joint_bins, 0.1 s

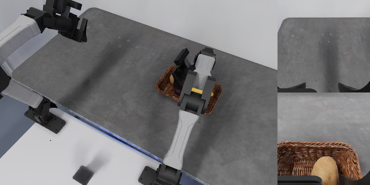R joints 7 138 116 -57 -46 -76, 481 -156 41, 4 72 -69, 100 -5 1, 70. L joints 0 72 73 -44 -1 1, 332 307 242, 74 1 -67, 0 -100 -2, 74. Camera -221 -313 895, 52 28 -81, 48 -88 0

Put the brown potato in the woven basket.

127 127 128 127 128 127 249 128 128 128 128 128 128 255
